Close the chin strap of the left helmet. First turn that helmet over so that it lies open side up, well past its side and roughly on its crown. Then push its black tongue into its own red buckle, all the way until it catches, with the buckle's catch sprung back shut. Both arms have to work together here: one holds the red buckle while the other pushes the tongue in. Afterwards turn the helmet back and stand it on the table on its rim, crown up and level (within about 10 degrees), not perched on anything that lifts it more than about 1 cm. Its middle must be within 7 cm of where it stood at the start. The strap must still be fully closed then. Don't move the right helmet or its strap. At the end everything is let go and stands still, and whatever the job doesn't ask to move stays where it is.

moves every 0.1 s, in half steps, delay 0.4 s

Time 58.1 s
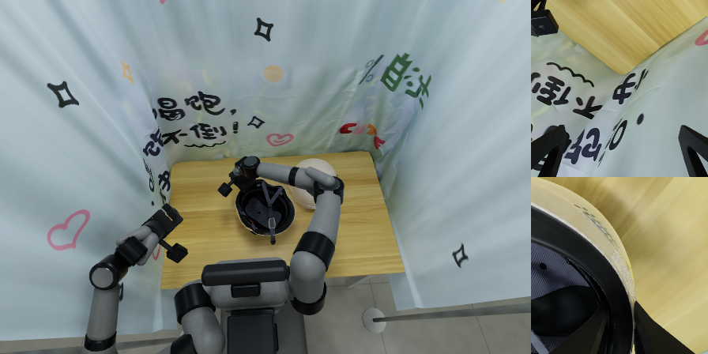C562 R475775380502599485432512572018e546693340 L422706324493582556427534441089e407705219

R500510494
R502510494500498500533
R502510496500498500533
R500508496498498500528
R494496504502500502508
R498492506
R498496504
R498496504
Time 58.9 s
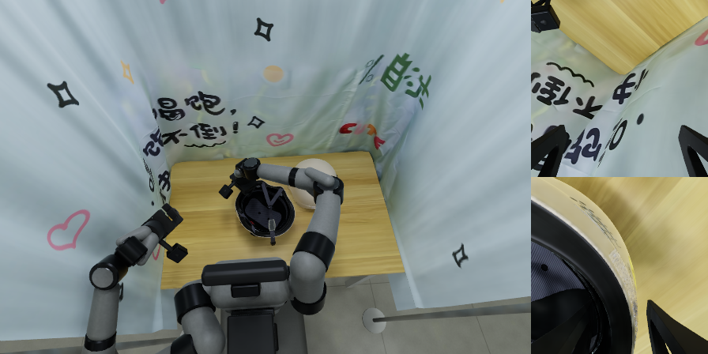C562 R476778378503599483431514571049e546693340 L422706324493582556427534441089e407705219

R498454506500498500500
R499412508
R511400493504486500495
R526420470504476502495
R544446441500468500500
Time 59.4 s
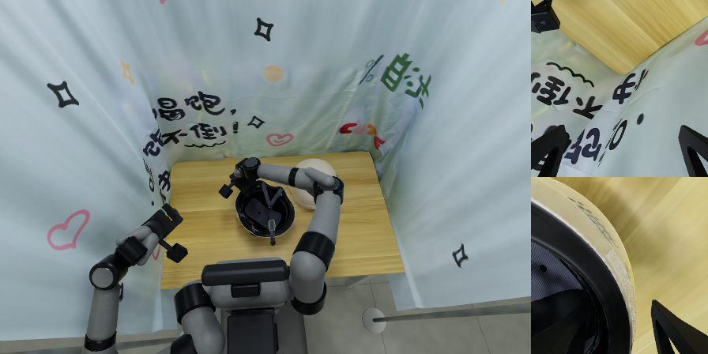C562 R476776379502599484431513571050e547691339 L422706324493582556427534441089e407705219

R554454436502466500500
R555452432502464502500
R551452433504464502500
R550472439504466502496e548454443
R546490443504464502500e540466449
